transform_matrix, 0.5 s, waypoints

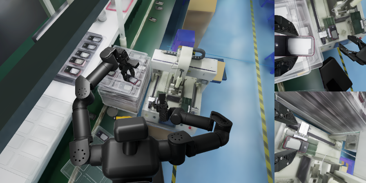R 428 -230 216, 71 -1 -71, -1 -100 1, 66. L 545 -5 399, -18 -24 -95, -81 59 0, 54. Camera -118 -38 1350, 50 -1 -87, -5 -100 -1
right matrix: 0.708 -0.007 0.706 0.428 0.003 -1.000 -0.013 -0.230 0.706 0.011 -0.708 0.216; gripper: 0.066
left matrix: -0.564 -0.806 -0.178 0.545 -0.769 0.592 -0.242 -0.005 0.301 0.001 -0.954 0.399; gripper: 0.054

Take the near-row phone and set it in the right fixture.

right matrix: 0.669 0.267 0.693 0.396 0.195 -0.964 0.183 -0.212 0.717 0.013 -0.697 0.299; gripper: 0.067
left matrix: -0.657 -0.691 -0.300 0.480 -0.628 0.723 -0.290 -0.080 0.417 -0.003 -0.909 0.398; gripper: 0.040
